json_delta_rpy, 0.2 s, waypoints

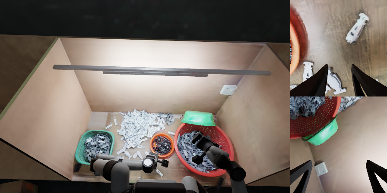R 277 -264 418, 77 1 -64, 33 85 41, 89. L 236 -14 60, 1 -13 -99, -97 25 -4, 38. Camera -91 66 1234, 63 -1 -77, 1 -100 2

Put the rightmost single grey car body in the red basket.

{"left": {"position": {"x": 19.9, "y": 34.3, "z": -0.5}, "rotation": {"roll": -2.5, "pitch": 1.6, "yaw": 13.1}, "grip": 0.48}}
